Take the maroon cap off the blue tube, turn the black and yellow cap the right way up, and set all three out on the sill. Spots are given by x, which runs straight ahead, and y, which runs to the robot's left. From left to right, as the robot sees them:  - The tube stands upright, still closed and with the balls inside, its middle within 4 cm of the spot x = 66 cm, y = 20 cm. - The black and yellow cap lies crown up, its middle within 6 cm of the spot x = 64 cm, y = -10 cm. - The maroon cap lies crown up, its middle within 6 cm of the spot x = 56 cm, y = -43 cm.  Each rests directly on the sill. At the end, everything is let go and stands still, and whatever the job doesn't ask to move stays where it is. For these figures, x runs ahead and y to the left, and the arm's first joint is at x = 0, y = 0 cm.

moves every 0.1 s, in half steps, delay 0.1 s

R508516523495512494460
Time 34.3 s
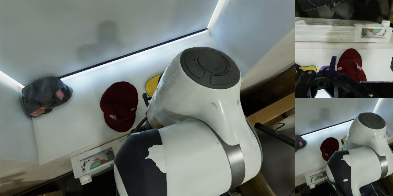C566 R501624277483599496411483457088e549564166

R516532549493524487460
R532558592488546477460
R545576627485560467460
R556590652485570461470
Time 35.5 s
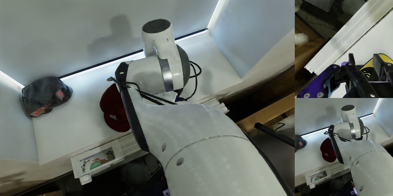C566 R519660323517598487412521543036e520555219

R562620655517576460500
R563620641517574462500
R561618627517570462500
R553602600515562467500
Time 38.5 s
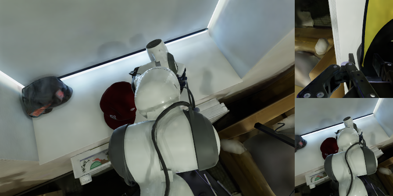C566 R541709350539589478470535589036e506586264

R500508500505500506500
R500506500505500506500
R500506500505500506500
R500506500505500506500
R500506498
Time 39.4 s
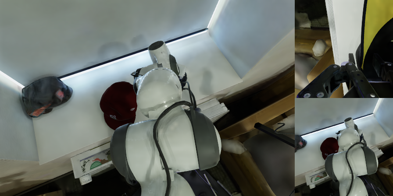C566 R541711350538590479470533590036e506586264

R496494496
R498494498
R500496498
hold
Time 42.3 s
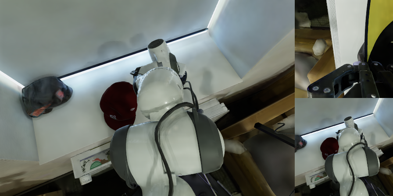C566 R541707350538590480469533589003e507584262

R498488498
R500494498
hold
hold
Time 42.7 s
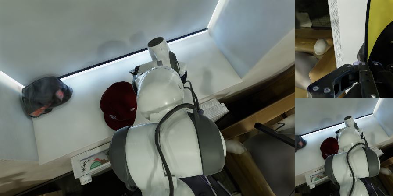C566 R541705350538590480470533589003e507583262

R500504498
R500504498
R500504498
R500504498
R500504498
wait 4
R527496516504504502497
R555490527506508501497
R602486545506512501497
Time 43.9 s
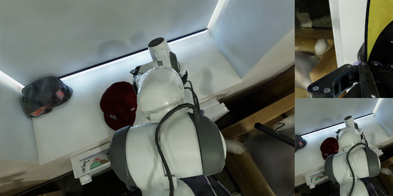C566 R542705350538590479471533590003e508583262

R638486562506512501497
R669494567504510504497
R680506564502506504497
R678514557
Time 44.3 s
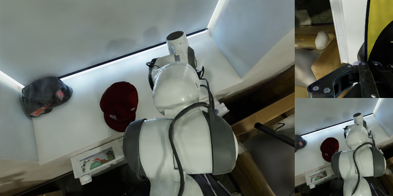C566 R566701356536591480476530593003e516586265

R669518549500502502497
R647518545502502504497
R630518541
R590534536503500506497
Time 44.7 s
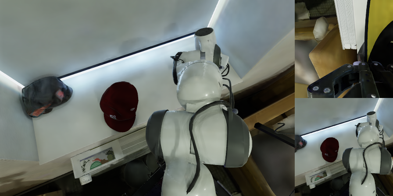C566 R589701359535592480478528593003e525592270

R557550531501500506497
R524558526
R504558526
R498544524500498504533
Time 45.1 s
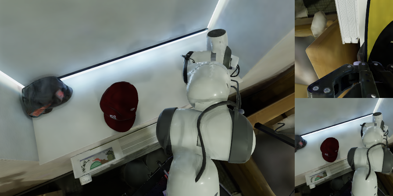C566 R598707361534592480478528593003e530599273

R498528522502498504533
R502516520502498504531
R502512518502500504522
R501512516502500504513
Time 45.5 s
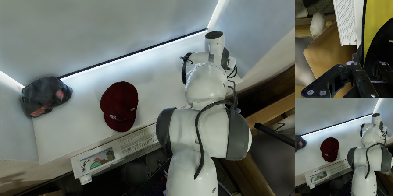C566 R598709362534592480477529593031e531601274

R501514514
R503514512
R503512508
R500508504
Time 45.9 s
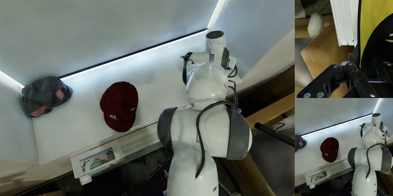C566 R598710363533593481477527593036e532602274

hold
hold
R496496498
R498496496
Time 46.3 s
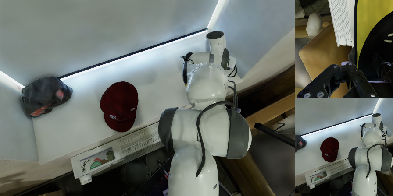C566 R598711364532593481477527593036e532604275

R500496496
R500498496
R500498496
R500496498
R500496498
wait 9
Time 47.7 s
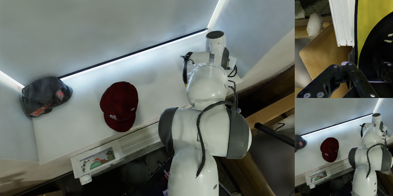C566 R598711364532593481477527593036e532603275

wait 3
R494482499
R488464501
R474424506
R463390511
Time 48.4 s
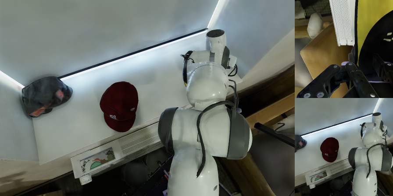C566 R598708364532593481477527593036e532602274

R432402486506522520500
R406428460513542539500
R381468426511558551500
R363498402503564558500
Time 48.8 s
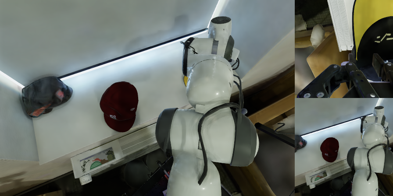C566 R586694362515597481487521597036e530592269

R348516389495562559500
R341522386489560557500
R339520384485558556500
R339518386481556554500
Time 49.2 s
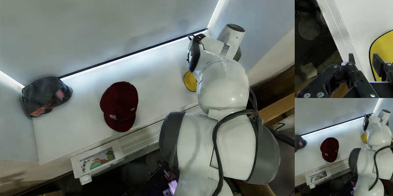C566 R563697346479595477508525597036e531583263

R343514385478556552500
R345512387477556552500
R347510387474554550500
R350510389472554551500
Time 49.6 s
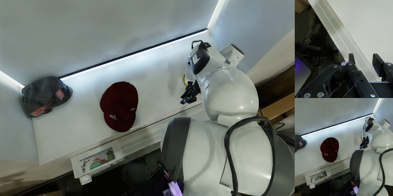C566 R541700333450583476520538590036e532578258

R350508391472554549500
R352508393470554549500
R352506395468556549500
R352506397466558547500
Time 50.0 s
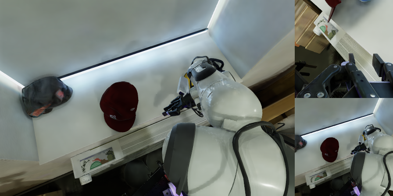C566 R517702317424562482527555579036e532574254

R361510408468560543500
R370512419469560539500
R394514439475554530500
R418516457478550522500
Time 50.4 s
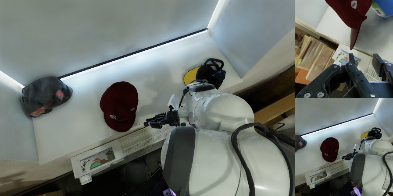C566 R491704304407537501531575559036e531573253

R458512476485534509500
R487510487490520501500
R506508495493510495500
R512506501495506494500
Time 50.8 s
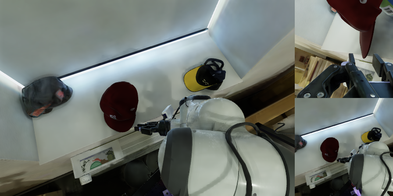C566 R484705301405530511532580551036e530573253

R512506501495506494500
R512508499495506492500
R510508499495504494500
R506504497496502496500
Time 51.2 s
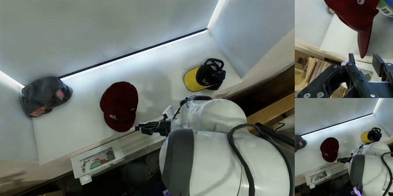C566 R486705301406533513534579550036e531572252

hold
hold
hold
hold
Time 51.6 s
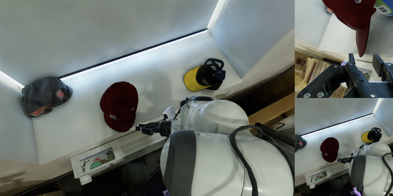C566 R486705301407533513535580549036e531572252

hold
hold
R480516506500502500500
R463528511
R441540515
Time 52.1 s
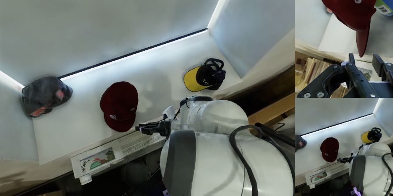C566 R485705301407534514536580548036e530572252

R427550514
R427552512
R435550514
R453544514
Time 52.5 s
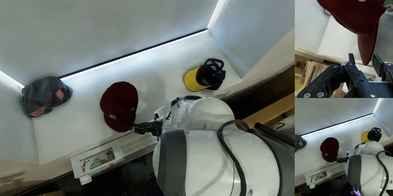C566 R476708302407534514536581546036e528573254

R469538515
R483532514
R491528513
R495524510
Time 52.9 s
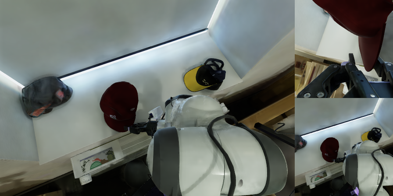C566 R471711303407534514536581546036e526575256

R495524510
R495522508
R495522508
R495522507
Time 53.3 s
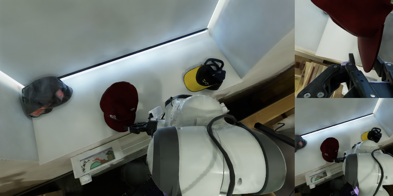C566 R471712303407534514536581547036e526576257

R496516504
R500510502
hold
R504496502
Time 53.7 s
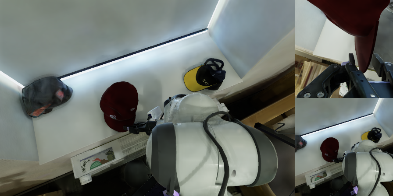C566 R470714304407534514536580548036e525578259

R504494502
R502492500
R500492498
R498492498
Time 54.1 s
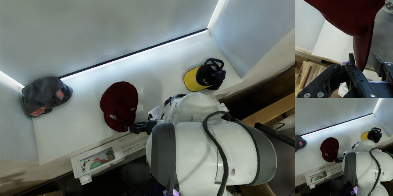C566 R470715304407534514536580548036e525578259

R498492498
R500492498
R500492498
R500492498
R500492498498502500464
R500494498498502500464
R500494496498502500466
R500496496498502500476
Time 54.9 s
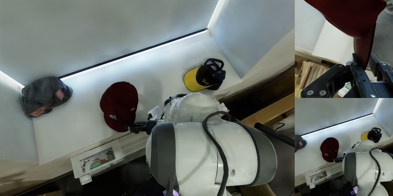C566 R470714304407534514536580548014e525578259

R500498496498502500486
R502500498498500500495
R502506500
R502506500
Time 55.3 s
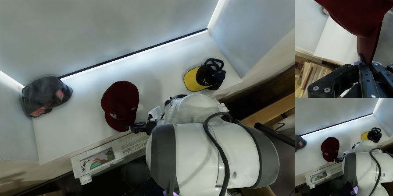C566 R470713304407533515536580548002e525577258

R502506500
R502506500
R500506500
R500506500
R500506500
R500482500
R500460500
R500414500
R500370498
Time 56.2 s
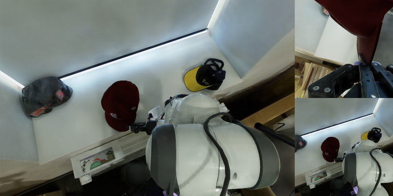C566 R470711304407533514536581546001e525574255

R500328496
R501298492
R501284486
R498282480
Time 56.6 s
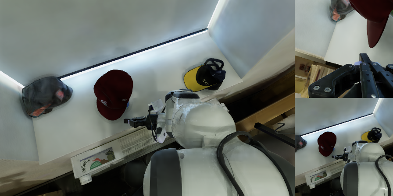C566 R470689307407533514536581546000e524564240

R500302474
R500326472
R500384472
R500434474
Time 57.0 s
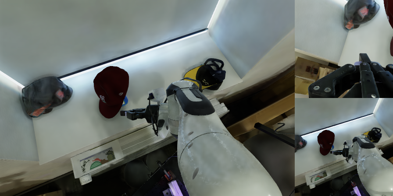C566 R470665307407534514537580547000e523554219

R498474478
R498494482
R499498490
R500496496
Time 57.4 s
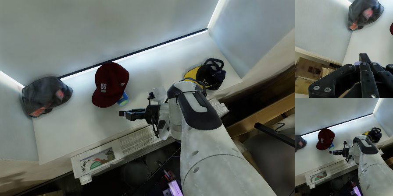C566 R470660304407534514537581547000e523553211

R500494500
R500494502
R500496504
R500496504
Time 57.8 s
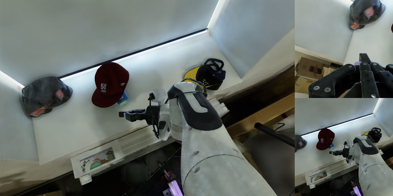C566 R470660304407533514536581547000e523553211

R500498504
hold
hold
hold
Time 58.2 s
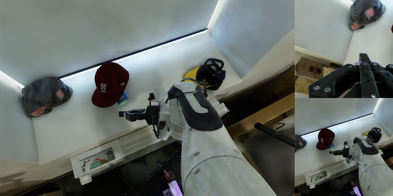C566 R470659304407533514536580548000e523553211

hold
R491524515492510503536
R482546526482522506536
R468586547467540511534
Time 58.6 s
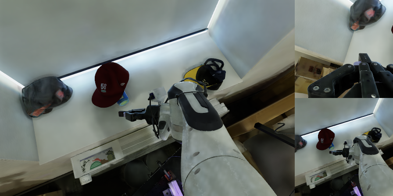C566 R470659305407532515536581547006e523553212

R457626560453552514525
R450658567443562515516
R446676569437568518507
R448670567437568518500
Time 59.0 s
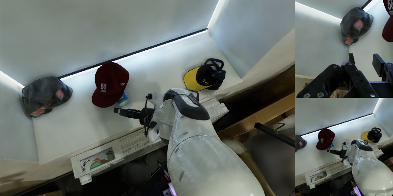C566 R464672313410529533537590522036e520556223

R449658565439566517500
R455628558449556515500
R460602550457548514500
R473570535469532509500
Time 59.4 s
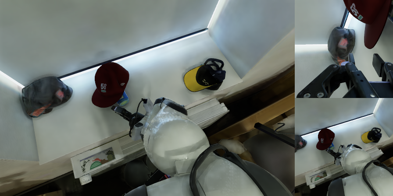C566 R457691321421531553529595488036e515562238

R486546519478518504500
R495530510486510501500
R501522506488508499500
R500522502490508499500
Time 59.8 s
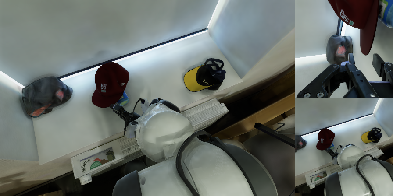C566 R454695324424532557525595480036e513565243

R500522500490506499500
R498518498492504499500
R498514498494502499500
R498508500
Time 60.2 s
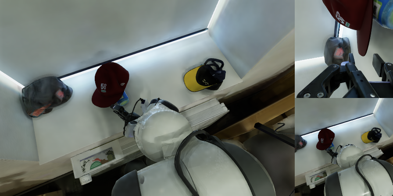C566 R454697324426535557525594475036e513566244

hold
hold
hold
hold
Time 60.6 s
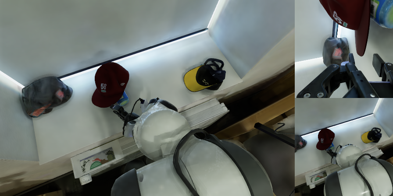C566 R454698324426536557525593474036e512566244

hold
R491514515500496502500
R480528528498492504500
R461540540498490504500
R446548545498492504500
R441546541498494504500
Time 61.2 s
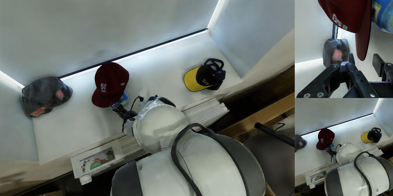C566 R452700328425535556524594474036e512569248

R443542535498494502500
R456532526
R468524521
R479514512
